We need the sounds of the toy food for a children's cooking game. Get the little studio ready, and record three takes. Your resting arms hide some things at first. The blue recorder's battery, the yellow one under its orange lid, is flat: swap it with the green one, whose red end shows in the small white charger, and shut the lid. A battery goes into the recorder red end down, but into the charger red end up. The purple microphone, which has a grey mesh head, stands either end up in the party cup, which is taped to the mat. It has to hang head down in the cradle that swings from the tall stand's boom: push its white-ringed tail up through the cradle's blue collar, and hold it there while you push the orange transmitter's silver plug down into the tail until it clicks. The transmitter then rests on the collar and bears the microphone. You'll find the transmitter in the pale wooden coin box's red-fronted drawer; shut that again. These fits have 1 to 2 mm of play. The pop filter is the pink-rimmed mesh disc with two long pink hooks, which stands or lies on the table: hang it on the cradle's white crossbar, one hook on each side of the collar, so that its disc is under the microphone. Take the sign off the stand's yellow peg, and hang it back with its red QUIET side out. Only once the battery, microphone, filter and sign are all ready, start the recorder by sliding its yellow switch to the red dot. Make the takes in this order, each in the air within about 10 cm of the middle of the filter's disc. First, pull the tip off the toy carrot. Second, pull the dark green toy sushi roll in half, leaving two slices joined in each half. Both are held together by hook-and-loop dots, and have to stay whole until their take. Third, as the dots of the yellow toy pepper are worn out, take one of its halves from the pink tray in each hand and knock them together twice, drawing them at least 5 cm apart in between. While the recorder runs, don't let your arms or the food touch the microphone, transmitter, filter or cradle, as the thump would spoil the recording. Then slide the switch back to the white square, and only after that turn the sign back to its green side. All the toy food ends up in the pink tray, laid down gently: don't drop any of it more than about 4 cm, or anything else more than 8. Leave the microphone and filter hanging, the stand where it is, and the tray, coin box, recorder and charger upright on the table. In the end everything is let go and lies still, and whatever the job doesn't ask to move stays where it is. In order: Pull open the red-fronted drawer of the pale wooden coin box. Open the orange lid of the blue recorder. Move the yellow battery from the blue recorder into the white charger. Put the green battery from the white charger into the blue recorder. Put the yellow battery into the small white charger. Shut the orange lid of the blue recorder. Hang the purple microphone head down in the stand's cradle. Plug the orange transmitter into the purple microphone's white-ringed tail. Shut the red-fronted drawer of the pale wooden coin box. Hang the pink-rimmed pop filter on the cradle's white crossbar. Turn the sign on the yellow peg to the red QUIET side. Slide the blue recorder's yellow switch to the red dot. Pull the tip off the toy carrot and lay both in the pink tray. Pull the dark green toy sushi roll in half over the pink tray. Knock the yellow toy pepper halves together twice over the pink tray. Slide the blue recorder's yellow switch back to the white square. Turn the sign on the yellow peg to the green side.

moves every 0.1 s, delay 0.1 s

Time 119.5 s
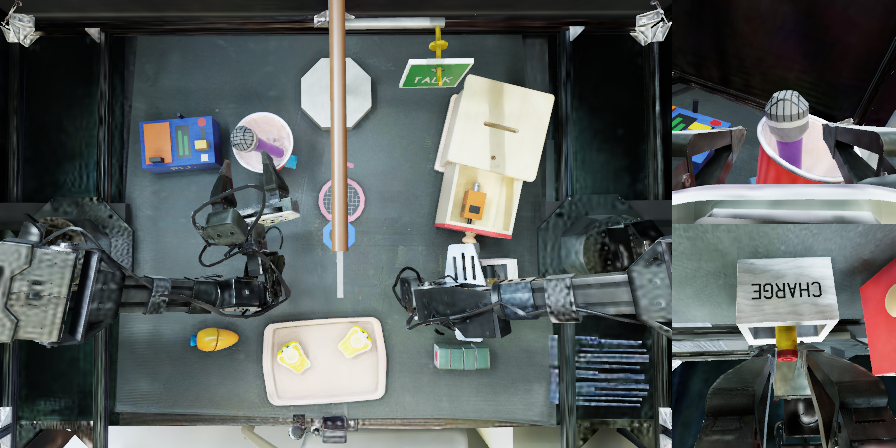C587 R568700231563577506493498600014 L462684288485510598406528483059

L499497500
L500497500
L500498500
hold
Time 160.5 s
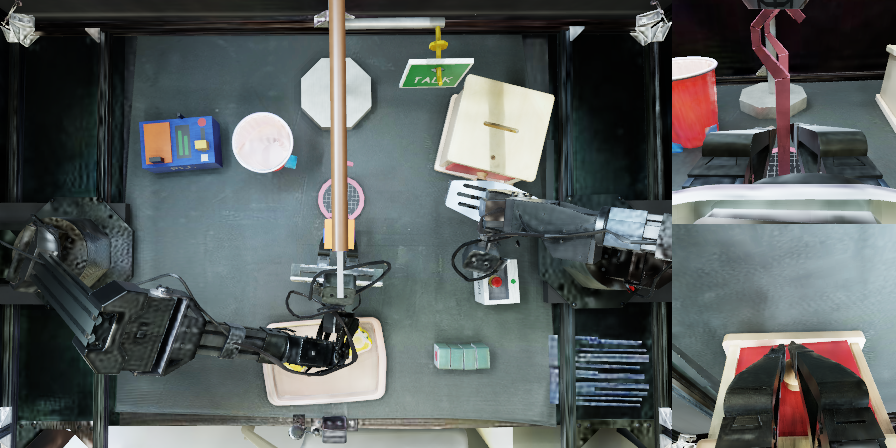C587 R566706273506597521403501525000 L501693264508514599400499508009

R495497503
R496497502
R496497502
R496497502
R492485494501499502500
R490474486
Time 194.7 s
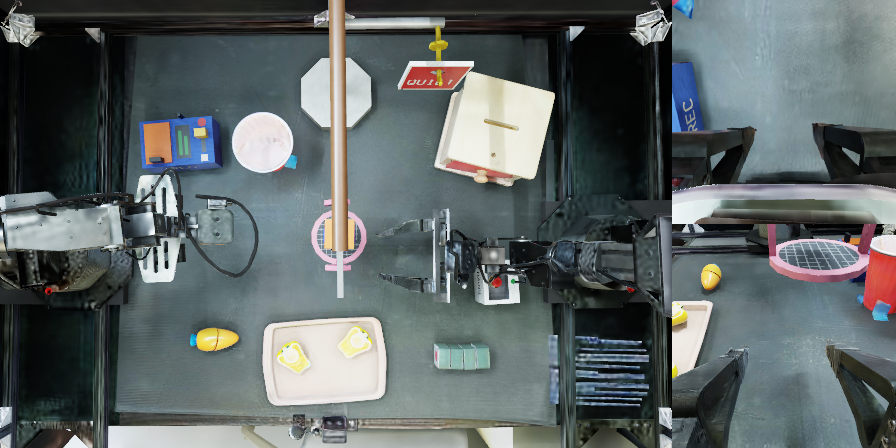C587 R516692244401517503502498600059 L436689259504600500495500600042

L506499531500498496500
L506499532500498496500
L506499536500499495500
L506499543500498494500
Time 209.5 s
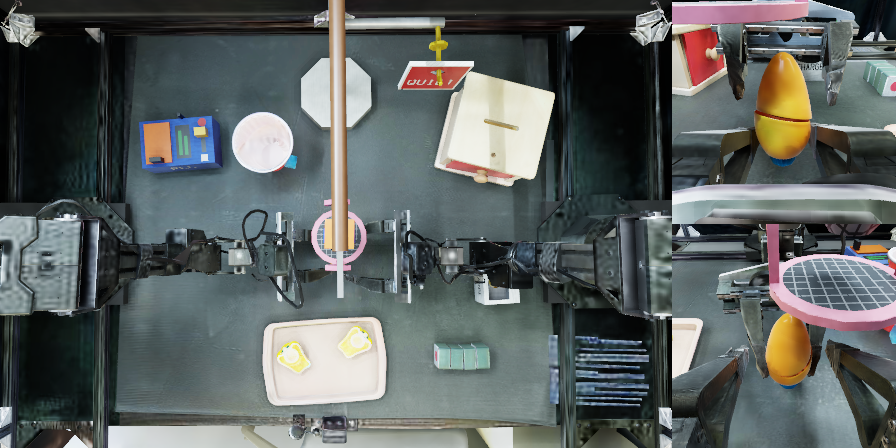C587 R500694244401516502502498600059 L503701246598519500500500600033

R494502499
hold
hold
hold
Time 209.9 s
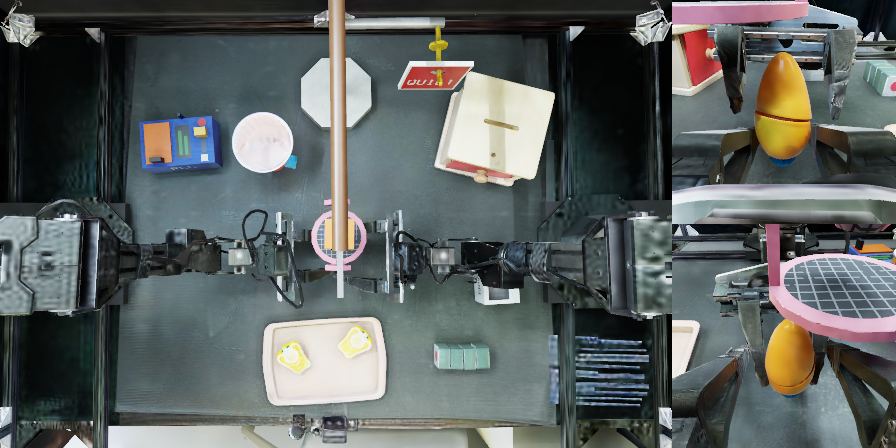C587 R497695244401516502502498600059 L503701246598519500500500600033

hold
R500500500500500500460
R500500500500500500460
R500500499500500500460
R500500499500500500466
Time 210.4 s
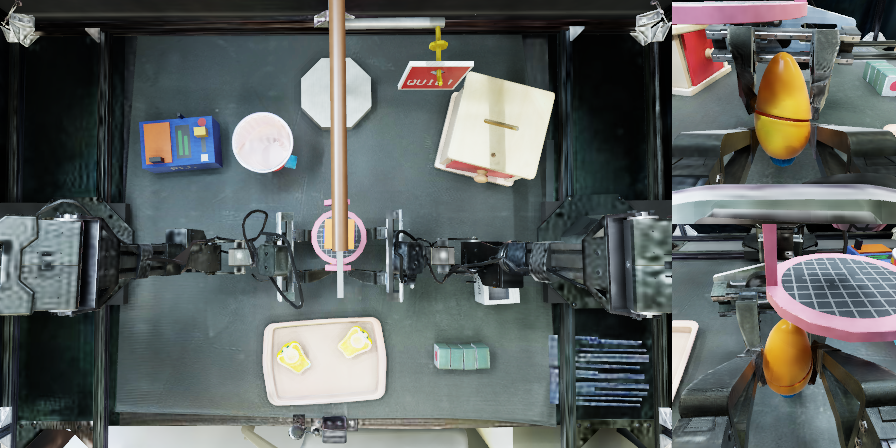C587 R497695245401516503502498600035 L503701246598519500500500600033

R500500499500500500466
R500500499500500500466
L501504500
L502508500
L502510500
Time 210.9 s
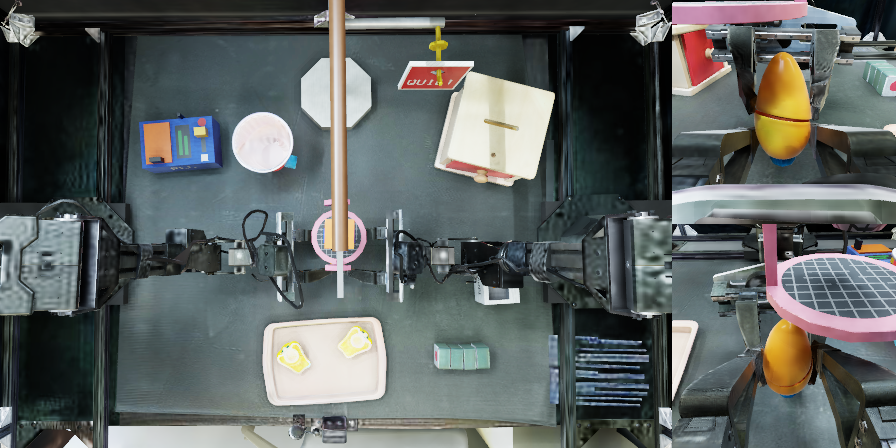C587 R497695245401516503502498600035 L503701246598519500500500600033

L502512500
R500498500 L496517499500500502490
R500498500 L491520498500500503490
R513497492 L482513490
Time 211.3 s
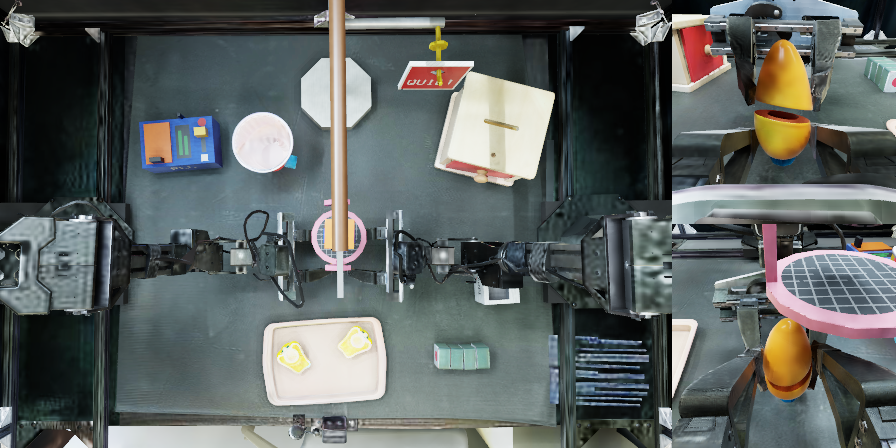C587 R498695245401516503503498600035 L503704246598518500500500600033

R526497484 L475504482500501502490
R525496483 L477501479500503502490
R519499481499497493490 L482490474498506506490
R514501481499495487490 L485483471497508512490
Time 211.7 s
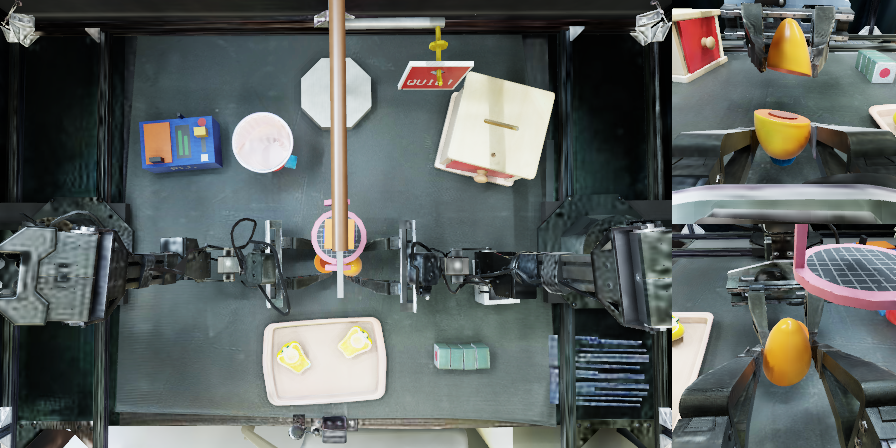C587 R503695240401517502502498600035 L497704242598520499501500600033

R511502483499495487490 L488484473497508512490
R508501479499494487490 L485487470498510514490
R504499475499493485490 L481489466499512516490
R502497479500494489490 L484493472500509513490
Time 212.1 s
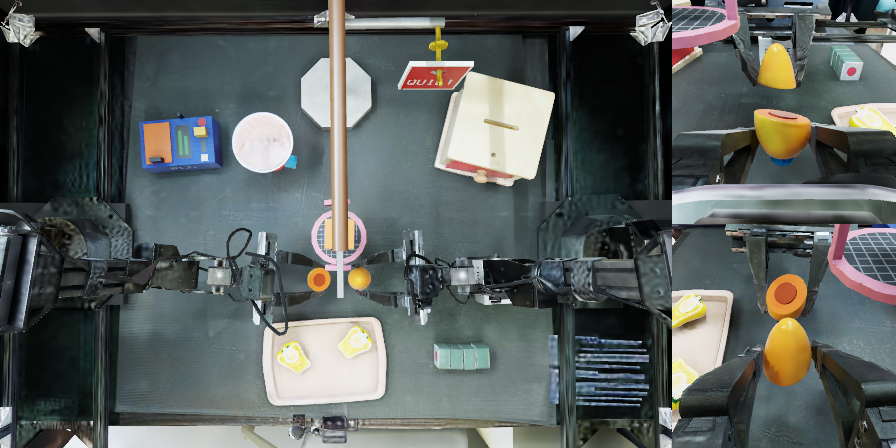C587 R506695233405532496496499600035 L494697234594533490509504599033

R501496477500493488490 L483495470501510513490
R502498474501492485490 L482496467502511515490
R502498469502491482490 L479496462504513517490
R502498467503490480490 L477499460505513518490
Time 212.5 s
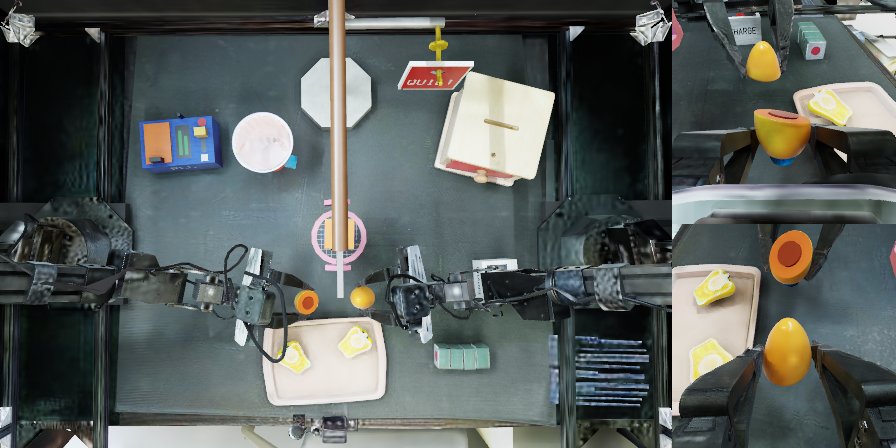C587 R507696225413549488487500599035 L488694224585548480520504598033

R502500469503491480490 L478501460506513518490
R502502471504491479490 L480501461507513518490
R502502471505491480490 L480503461509513518490
R502501471506492480490 L479506462511512519490
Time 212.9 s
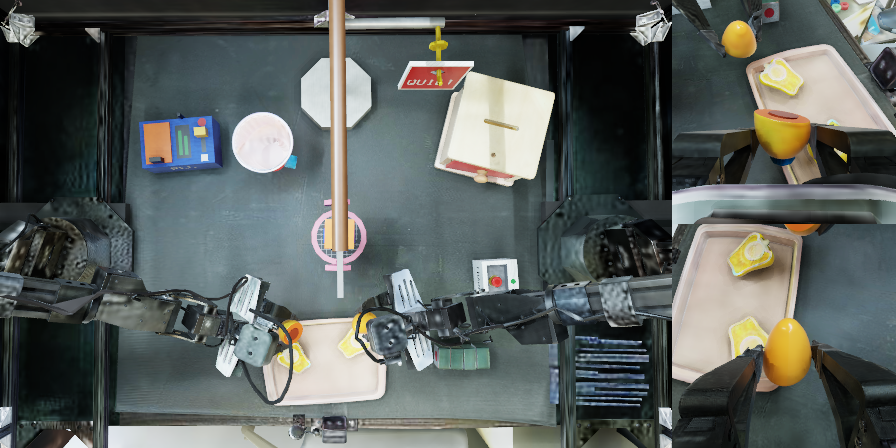C587 R509697214430569482476501597035 L481694212570567473533503594033

R502502472507492480490 L487505474508508512490
R501502473507492480490 L494503487505505505490
R501502474508492480490 L499503495502502502490
R501501474508493480490 L501503497
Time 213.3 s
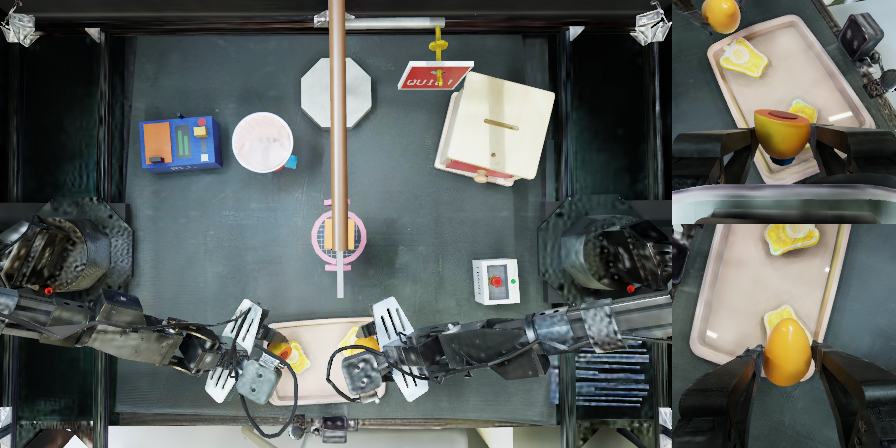C587 R509697204451585482467501594035 L477695205558577473541501591033

R502500474509492480490 L501503497
R502499474509492481490 L501503497
R502499474510493481490 L501503498
R502499476509493483490 L500502498
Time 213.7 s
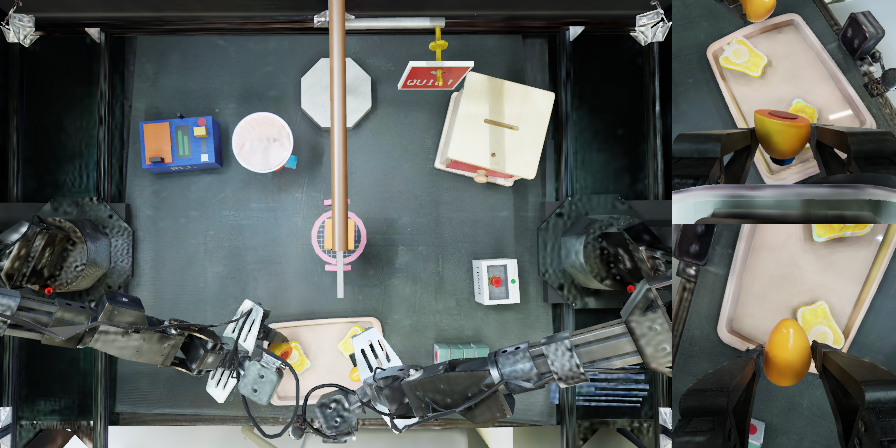C587 R510698195474596488458500591035 L477695204558577474541500591033

R501498484507495488490 L499501498
R501500488507497489490 L499501498
R500501490507497488490
R500501490507497489490
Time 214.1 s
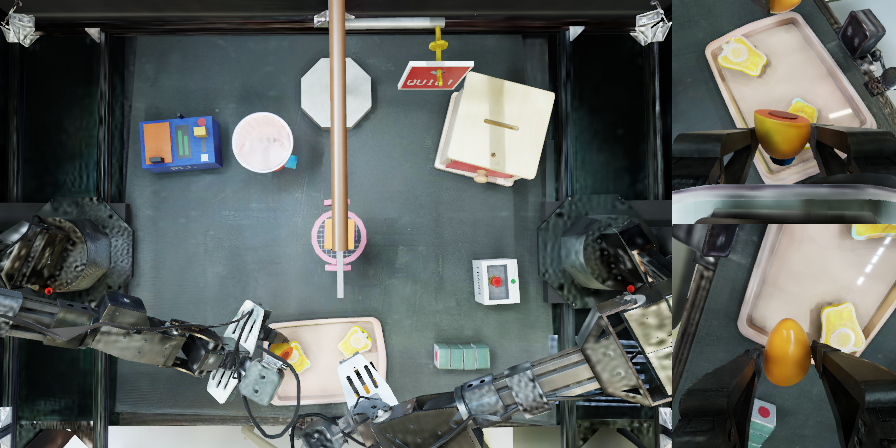C587 R511699189491600496453500588035 L477695204557578474541500591033

R500502493506498491490
R500502497505499493490
R500503499504500494490
R500502500504500494490
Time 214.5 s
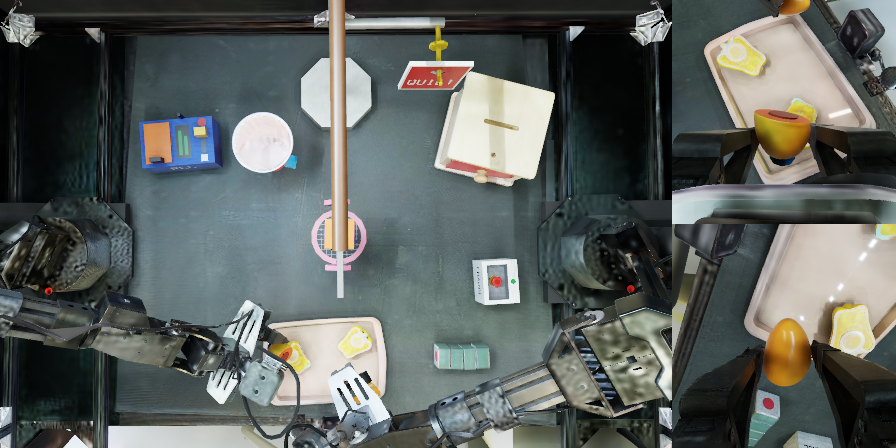C587 R512701187503600503451499587035 L477695204557578474541500591033

R500502500504500494490
R500502500504500494490
R499500499502500496490
R499498499
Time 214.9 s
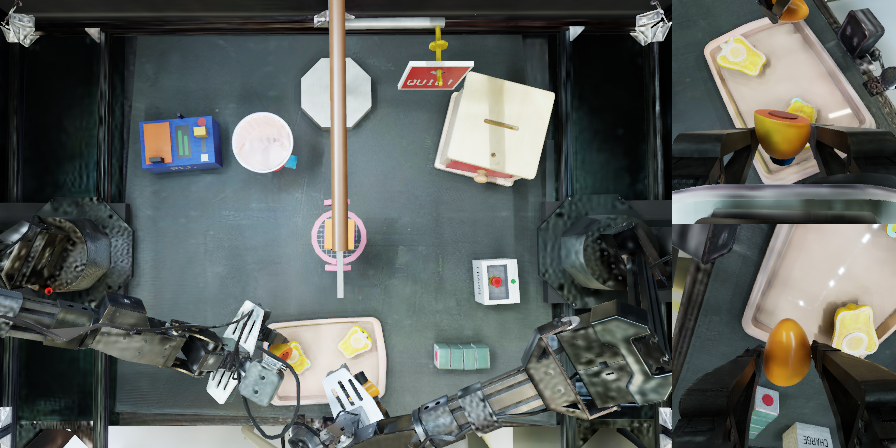C587 R512704187510599507450499587035 L477695204557578474541500591033

R499496499
R500495499
R500495499
R500495499
R499496499
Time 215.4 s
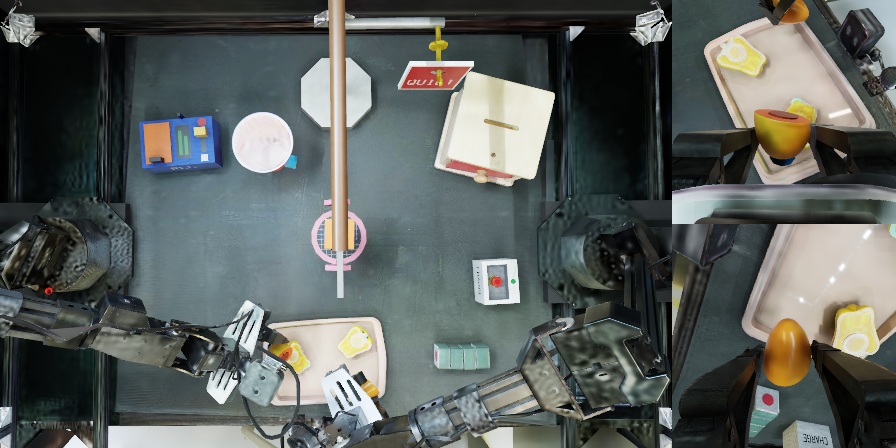C587 R512704187511599507450499587035 L477695204557578474541500591033

R500497499
R500498500
R500498500
R500498500
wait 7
R502508500
R503517500501500499490
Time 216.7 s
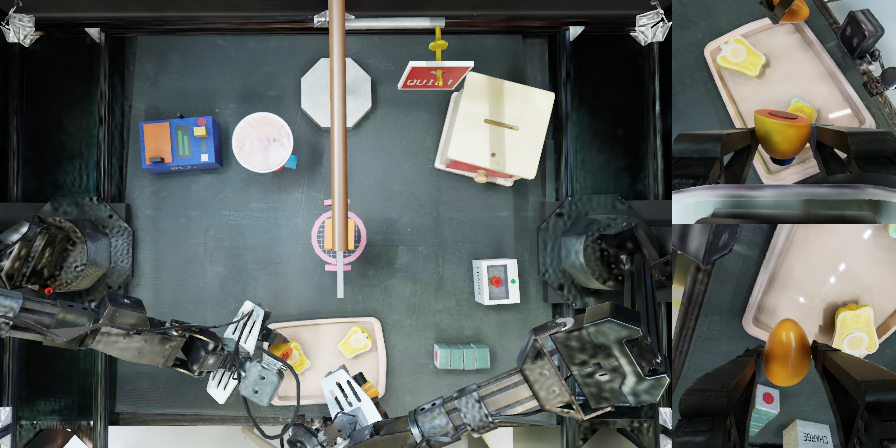C587 R512704187511599507450499587035 L477695204557577474541500591033

R503521501
R503523501
R502524500501500499490
R500521499
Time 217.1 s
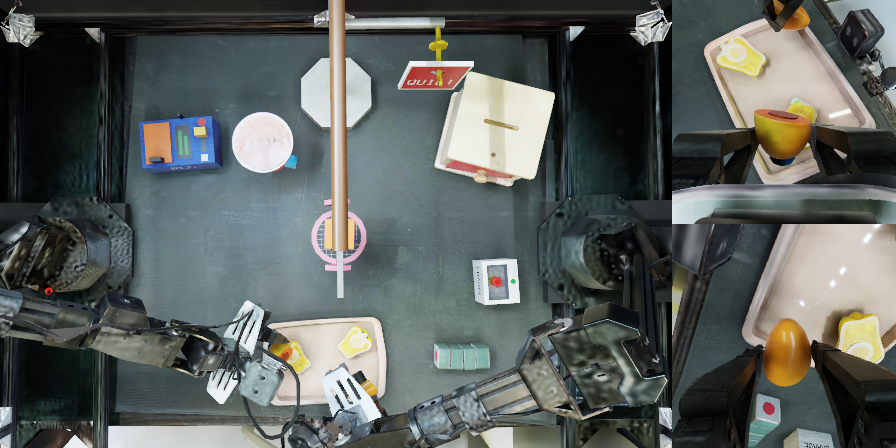C587 R511707186510599507451499587035 L477695204557577474541500591033

R501517501
R503514502
R502511502
R503511502
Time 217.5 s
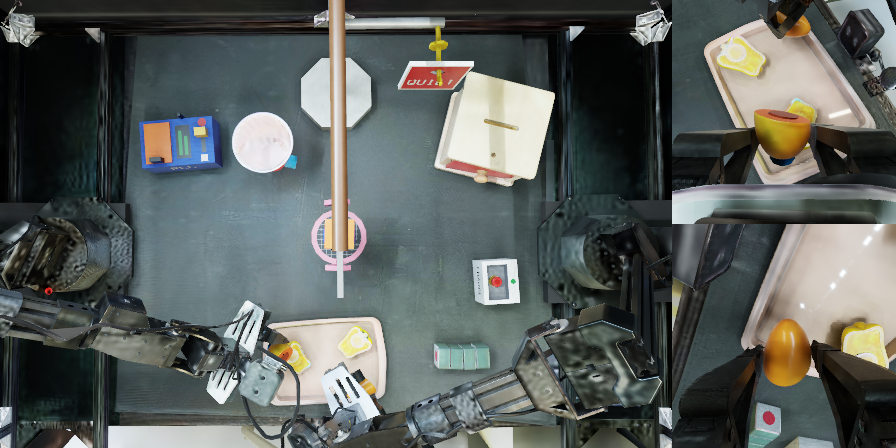C587 R511709186509599506451499587035 L477695204557577474541500591033

R503511502501500499514
R503511502501500499510
R502508502501500499508
R502505501
R502503501
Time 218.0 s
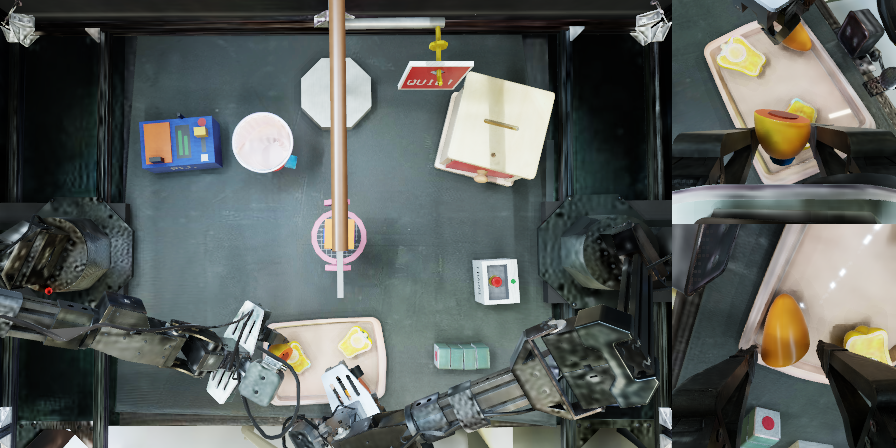C587 R511711186510599507451499587044 L477695204557577474541500591033

hold
R497485498500500501500
R495470496499500502500
R492462495498499504500
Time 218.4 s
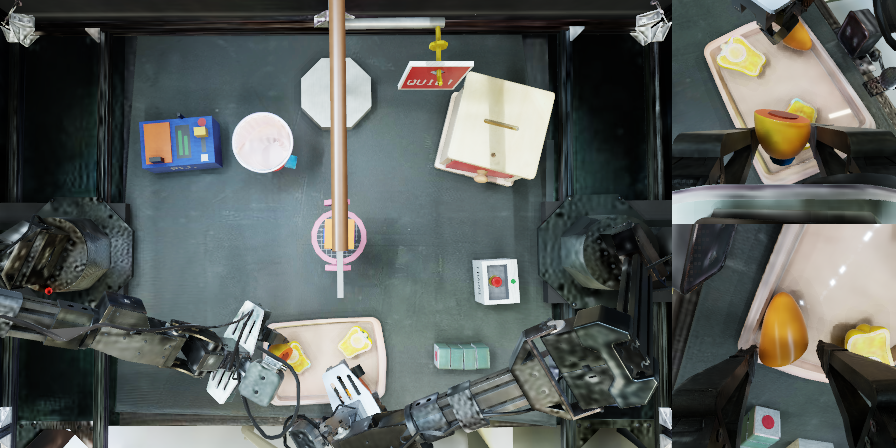C587 R512711186511599508451499587044 L477695204557577474541500591033

R501457498498504503500 L507500500503502505490
R511453501498509502500 L513501500506504509490
R512460502499509502500 L512501501505502510490
R522474504499508501516 L512501504505501510490
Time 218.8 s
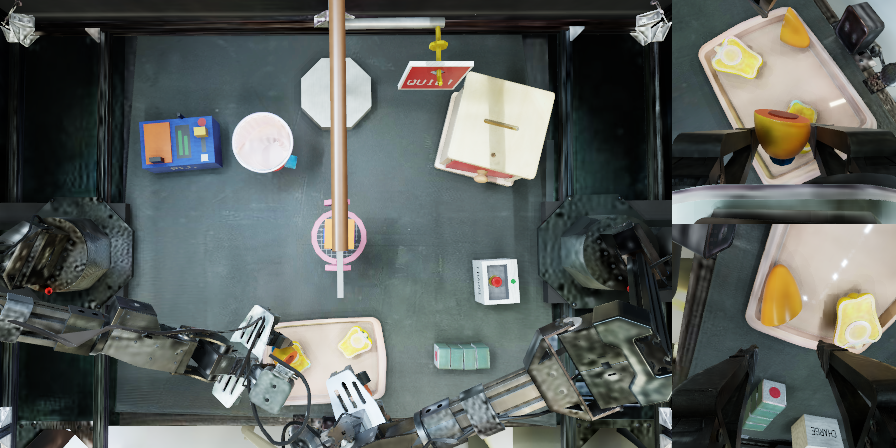C587 R513700187511599507456498590044 L479696203552582475545499589033

R532484506499508501516 L512501504506503511490
R536489507498509501509 L513501504507503510490
R536490507498509502500 L512502504507503511490
R538493508498509502500 L512501504507503511490
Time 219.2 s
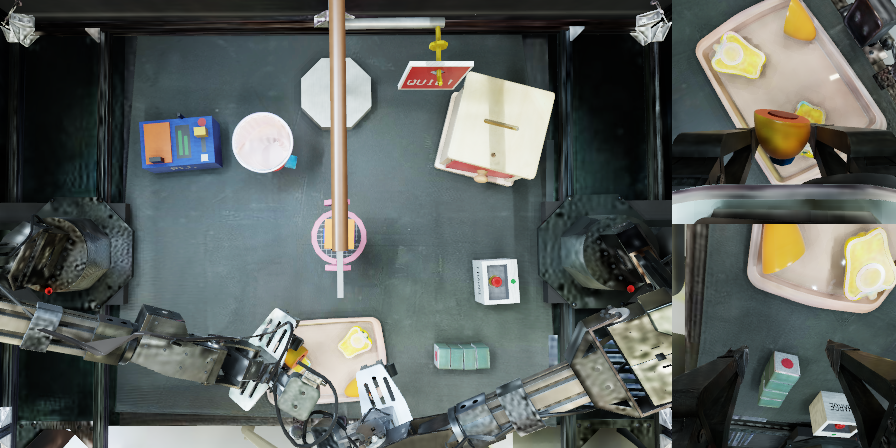C587 R524697189512599506467498594059 L483697203540590480549498587033

R537494507499508501500 L512500504507504511490
R538496507499509501500 L512500505507504511490
R539498508499509501500 L513499505507504511490
R537499507498509501500 L513499505507503510490
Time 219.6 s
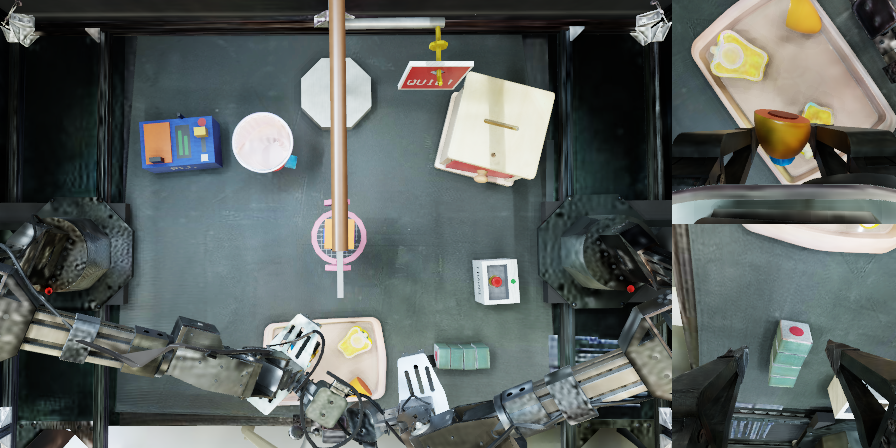C587 R538696192513599505478498597059 L487698203526596486554498584033

R537502507499509501500 L512499506507503510490
R537503507499509500500 L512499505507503511490
R535504507499508500500 L511499505506503510490
R523502504499505500500 L507498505504502506490
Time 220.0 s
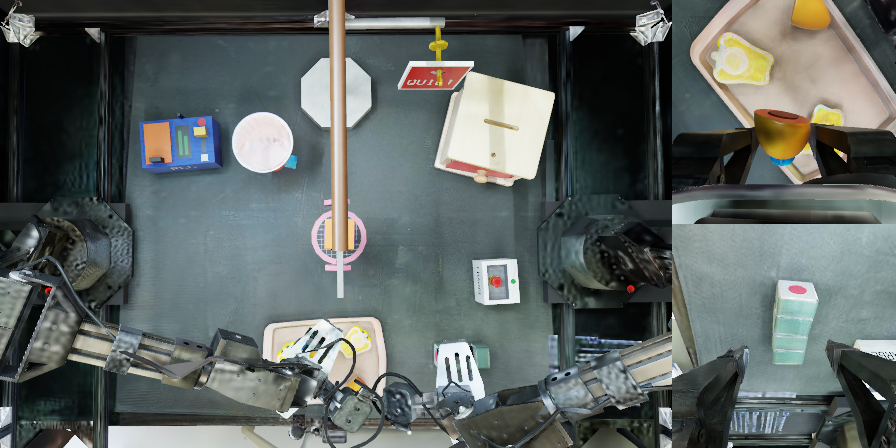C587 R551697195513599503489498599059 L491699204512599494558498582033

R515508503499504500500 L506499505504502506490
R511513502500505500500 L506500504504502507490
R509514503500505500500 L505500504504502507490
R508513502500504499500 L504499505504502505490
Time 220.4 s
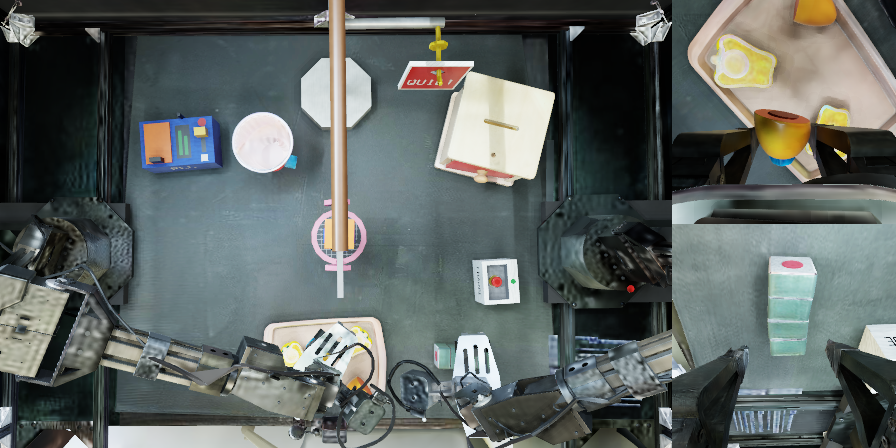C587 R556701196514599502496499600059 L492700204503600499560499580033

R507511501500503499500 L504498505503502504490
R505508501 L503497504502501503490
R503506501 L502499504502501504490
R502504501 L501500504503502505490
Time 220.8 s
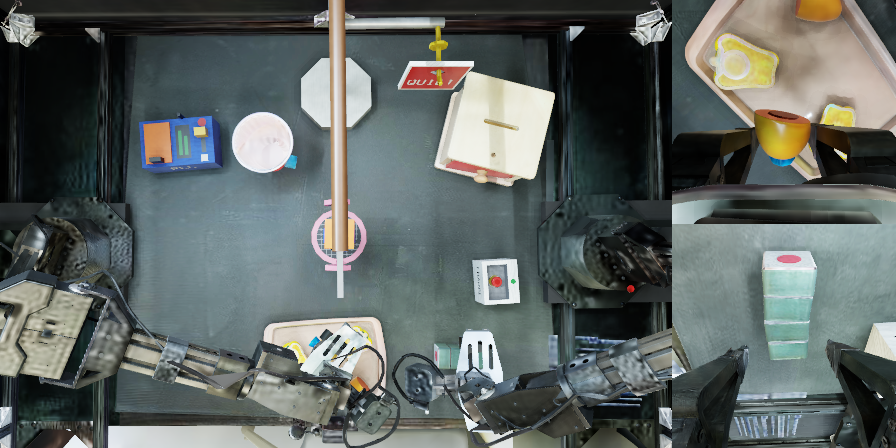C587 R558703197514599501499499600059 L493701205498600502562500578033

R501503500 L500501504504502505490
R501502500 L500500504504502505490
R501502500 L499500502503502505490
R501502500 L499500502503502505490
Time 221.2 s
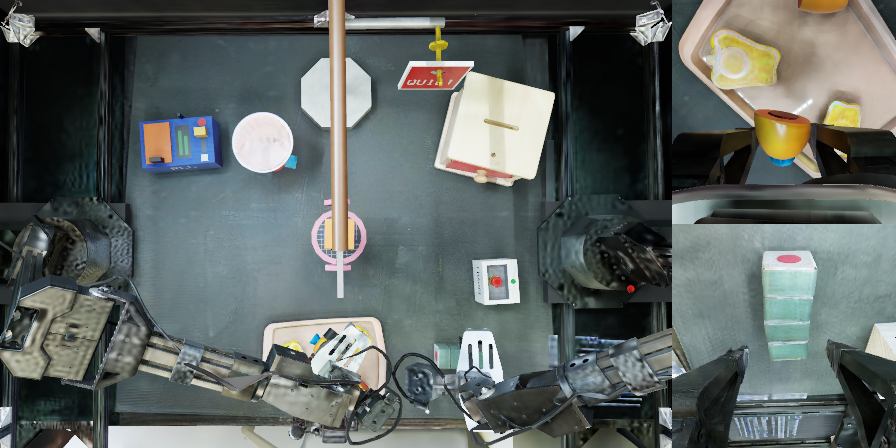C587 R558704197514599501499499600059 L493704206491599507563500577033

R501502500 L500497501502502502490
L500496501
L500495500
L500495499
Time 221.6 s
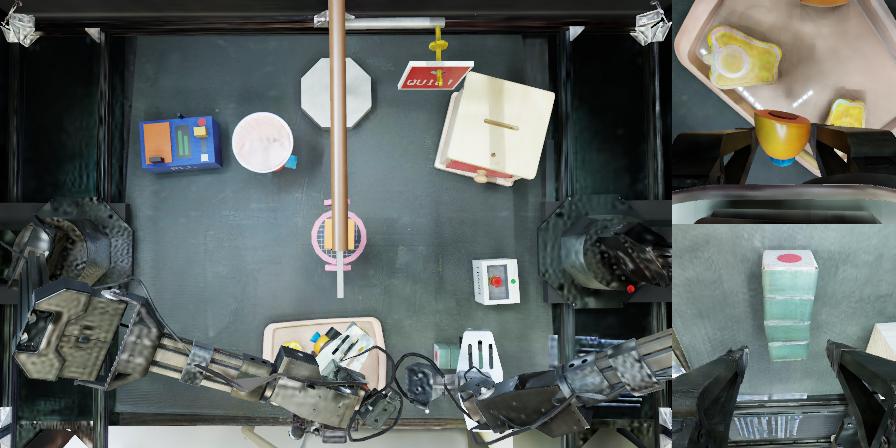C587 R558704197514599502499499600059 L493705206488599509564501577033

L500495499
L499495499
L500495499
L500495499
L500495499
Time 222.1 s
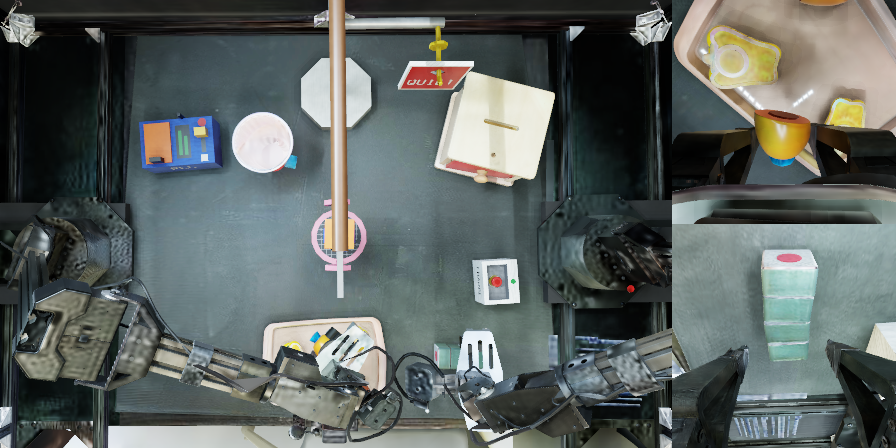C587 R559704197514599502499499600059 L493705206488599510565501576033

L500496499
L500496499
L501496500
L501497500
hold
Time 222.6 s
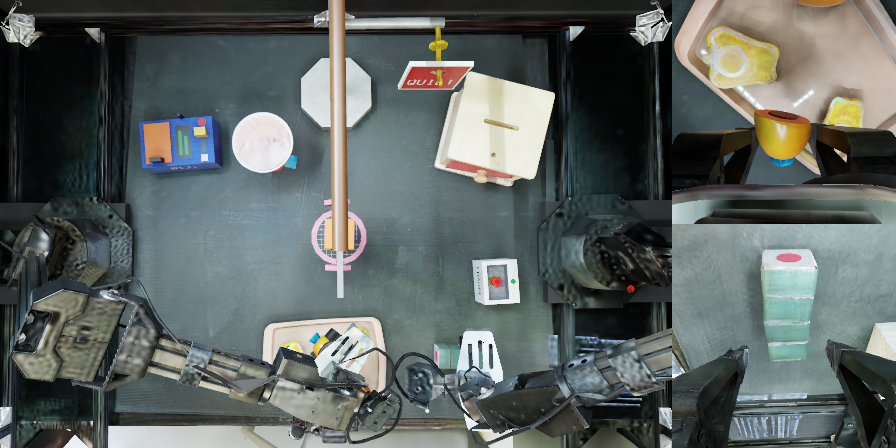C587 R559704197514599502499499600059 L493704206488599509565501576033

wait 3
R501509502 L498509501500500501490
R503518503501500499500 L496520502500500503490
R502521503 L495524502
R502519502 L495528503501500503490
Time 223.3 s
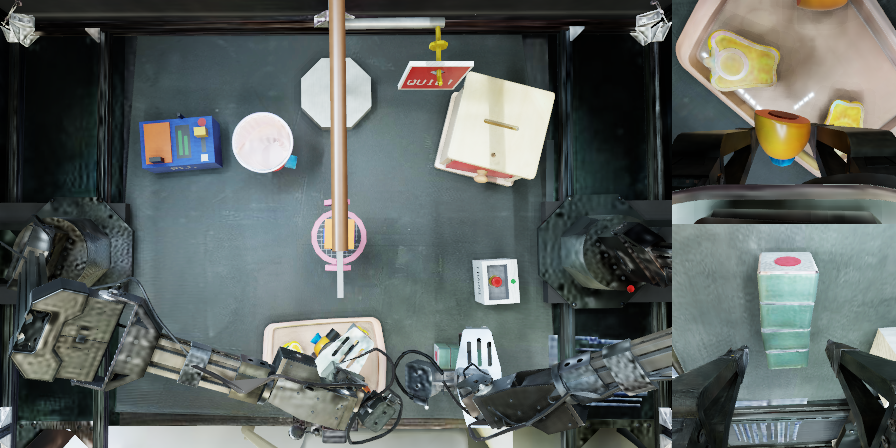C587 R559708197515599502499498600059 L493705206489599509565500576033

R499515500 L497526502501499502490
R497514498499500501500 L499523502501499501490
R497509498 L498518502
R499505500 L497516502
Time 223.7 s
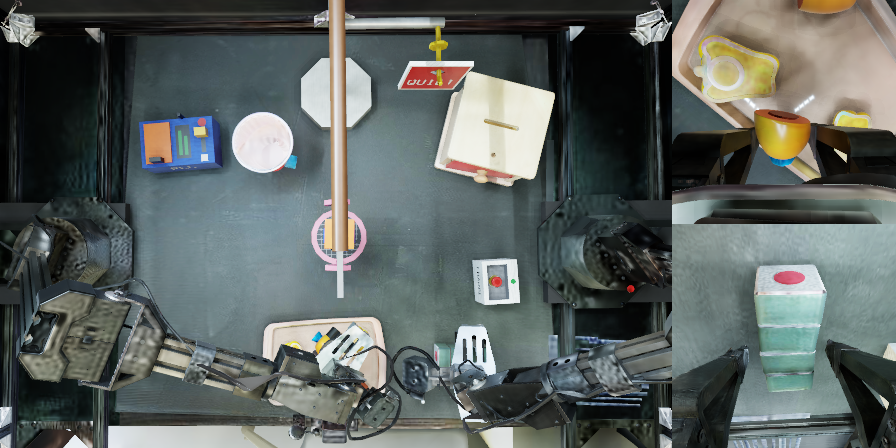C587 R559713197514599502500498600059 L494709205490599508565500576033

R500501500 L496513502501499503490
L495512503501499503490
L496512502
L496512503
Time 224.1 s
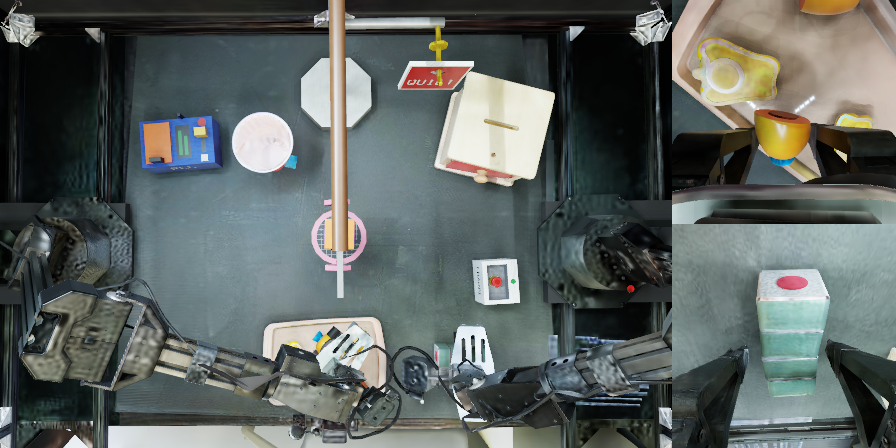C587 R558714197514599501500499600059 L494710205490599508565500576033

R500500501500499500460 L496509503501499502515
R500500501500500500460 L498505502500500501515
R500500501500500500460 L499502501500500501513
R500501501500500499463
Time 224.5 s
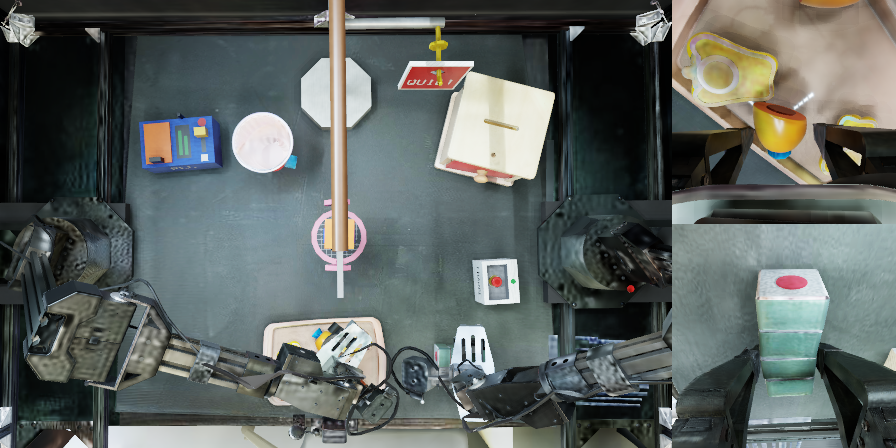C587 R558714197514599501499499600037 L493712206488599509565501576046

R500500500500500500463
R500500500500500500463
hold
R499494500499500501490 L503485499499500498500
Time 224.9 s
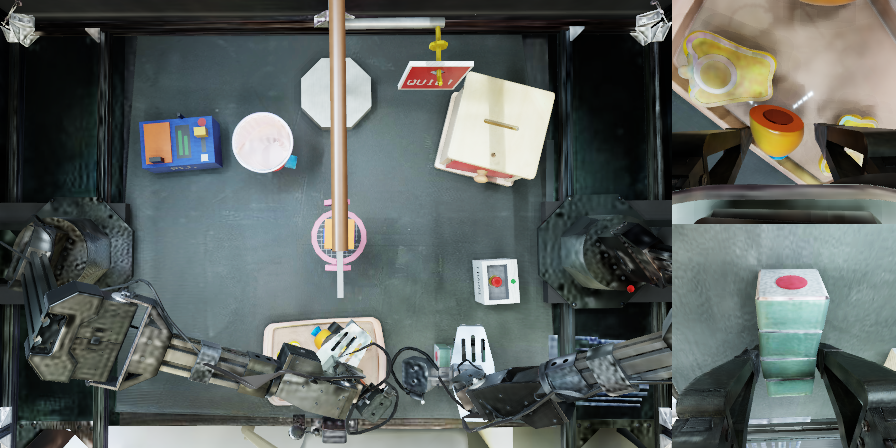C587 R558714197514599501499499600037 L493713206488599509565501576047

R498487500498500502490 L506470498499500497500
R497482499498499504490 L509460496498500495500
R497479498495497510490 L507462497493498490513
R496477498492494516490 L502471498489496486513
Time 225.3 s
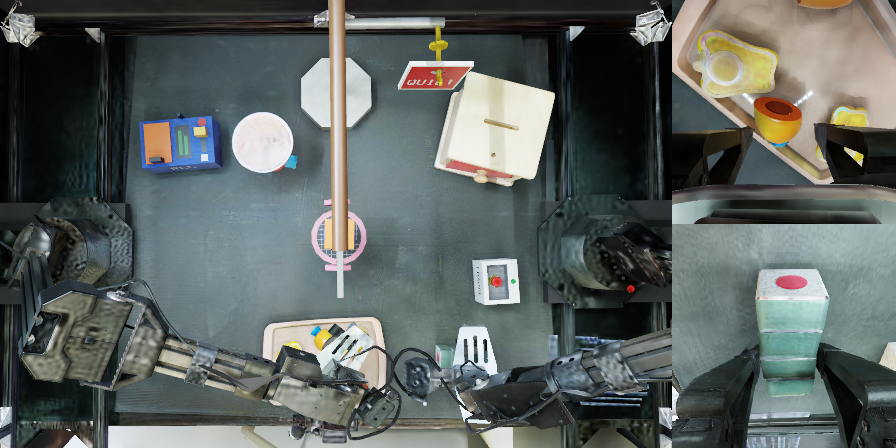C587 R559711197512599500499500600037 L493706205489599508565501576049

R494479499490493520490 L501476502487494483508
R491481500490493521490 L502479504487492482500
R486485503491494522490 L501481507487490482500
R481487505492495522490 L499483508487490482500
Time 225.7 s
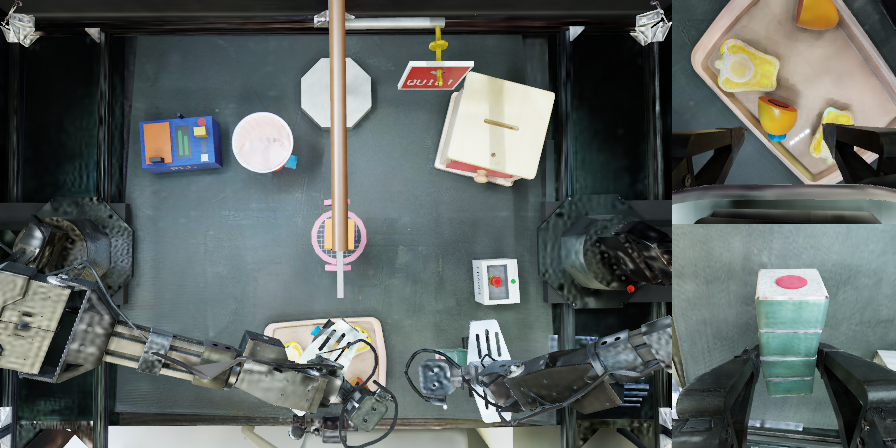C587 R557705198491599490491509599037 L493700205508599494560500580059

R476491509493496522490 L496487511487489482500
R471493512493497523490 L495488513487488482500
R467494515494498524490 L493492515488487483500
R465493515495498524490 L493492518489487483500
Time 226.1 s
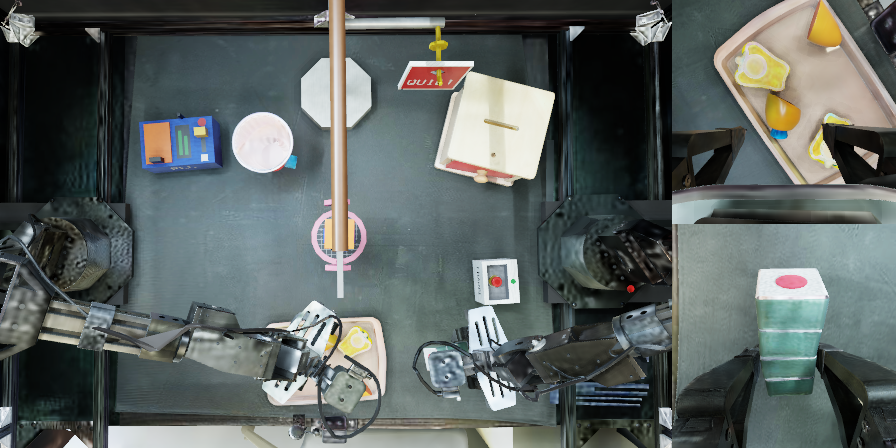C587 R549703201467593481483514598037 L492696208530594481550502587059

R465496517496498523490 L492495519490486483500
R464498518497497522490 L493495519490486483500
R464499520498498522490 L494496519491486483500
R464499522498498523490 L495496520492485483500
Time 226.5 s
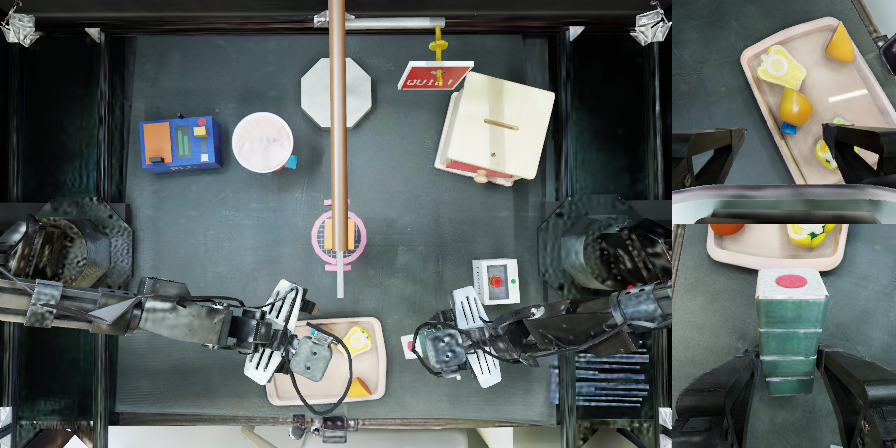C587 R538702207444580476477513596037 L489694214551583477536504593059

R465499526498500522490 L497497521494485483500
R466498528499500522490 L498497521495487483500
R477498520500500516490 L499498515498492488500
R479498522499501515490 L499498516498491489500
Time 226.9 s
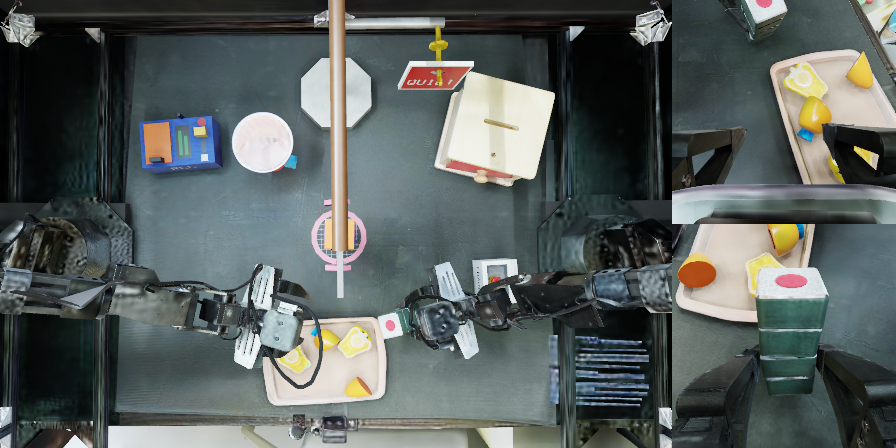C587 R526702217426563475474507596037 L487692220569569480521507597059

R479500525499501516490 L499500518498489488500
R480499526499502514490 L499500516497489490500
R479498528499502515490 L499503516499490490500
R477498528499502517490 L499505516500490489500
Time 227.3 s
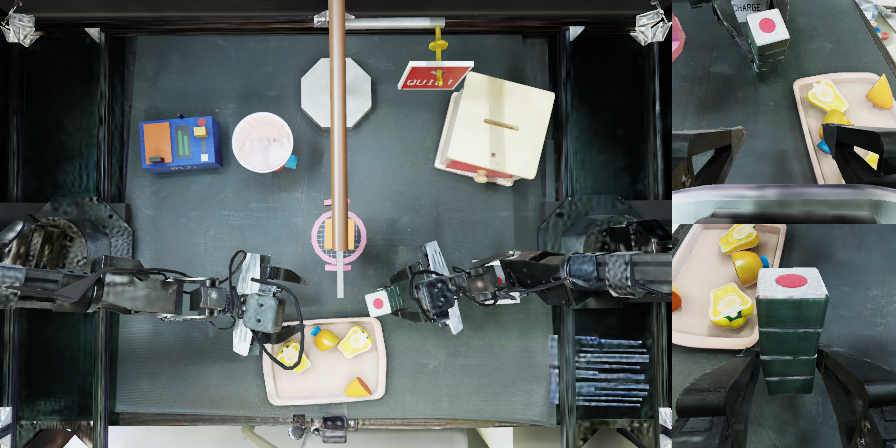C587 R519702225416549476475503597037 L487691226580558487511507599059

R479497527498502516490 L499506514500491491500
R476495529498503517490 L499506515501491490500
R473493530498502520490 L499505517502489488500
R477493525499502517490 L499504515502491490500
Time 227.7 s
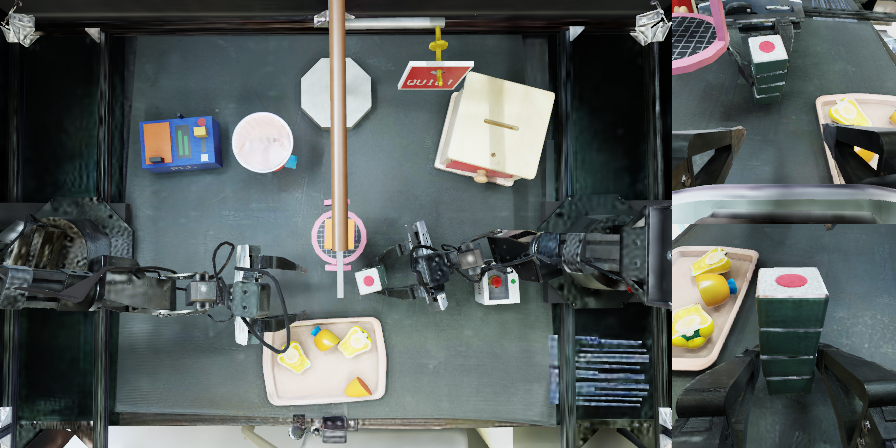C587 R513703235408533478477500597037 L488691232588547497500507600059

R475491522498502515490 L499504516503491489500
R472491517499501513490 L500503519504490488500
R478491512499500510490 L499504514504492491500
R479492508500500505490 L501503513505492490500
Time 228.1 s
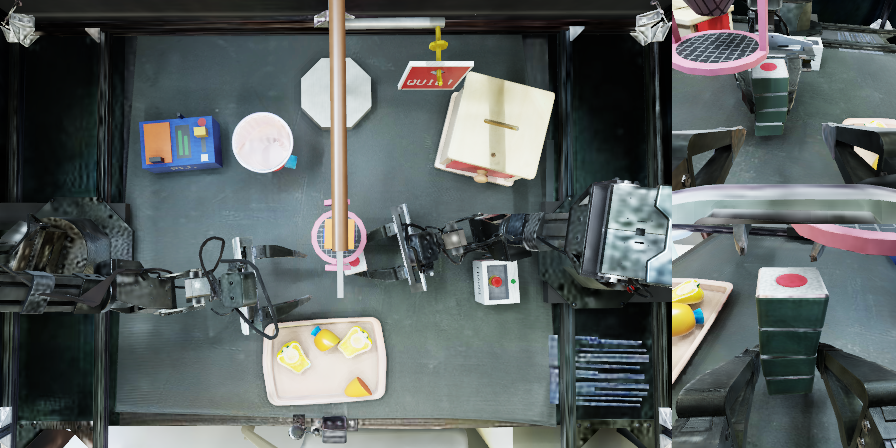C587 R505702242404518480479498598037 L488690238594533510488505599059

R479492503500500501490 L504501512506491488500
R482494502 L504501510506493490500
R489493500 L506503507504496494500
R493492498 L509504505502498498500
